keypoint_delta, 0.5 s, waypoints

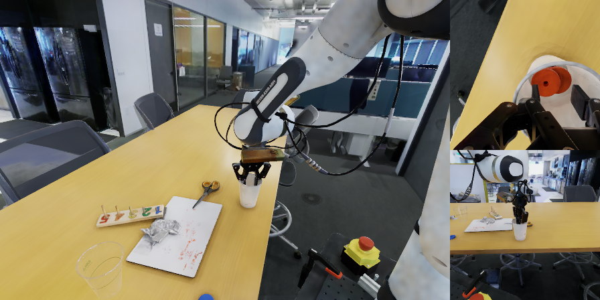R 109 462 686, 2 100 -2, -99 1 -14, 40. Camera 547, 1 42 91, 100 -3 0

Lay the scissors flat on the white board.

R501499497501502505493500503
